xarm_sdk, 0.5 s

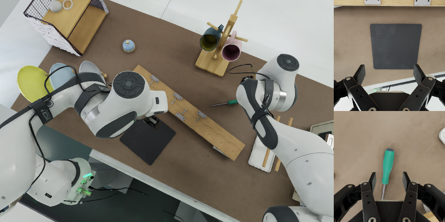R 651 -197 75, -2 0 -100, -74 -68 1, 55. L 345 165 219, -1 1 -100, -24 -97 -1, 88. Camera 228 16 979, 23 10 -97, 41 -91 0
right.set_servo_cartesian([650.8, -196.9, 75.2, 179.3, 0.6, -47.3])
right.set_gripper_position(535)
left.set_servo_cartesian([345.4, 164.6, 219.5, -179.7, 0.5, -14.2])
left.set_gripper_position(850)

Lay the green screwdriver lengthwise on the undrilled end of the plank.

right.set_servo_cartesian([654.1, -195.6, 51.0, 179.8, -0.3, -54.2])
right.set_gripper_position(536)
left.set_servo_cartesian([330.6, 187.1, 223.7, -179.7, -0.1, -14.8])
left.set_gripper_position(848)
